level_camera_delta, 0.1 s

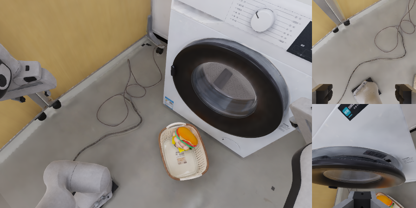R 386 467 205, -9 65 76, 58 65 -49, 0. L -451 580 361, 1 100 2, 96 -1 29, 78. Camera 1121, 0 87 49, 100 0 0

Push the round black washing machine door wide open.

R509471514508502503500 L471478501499491500500
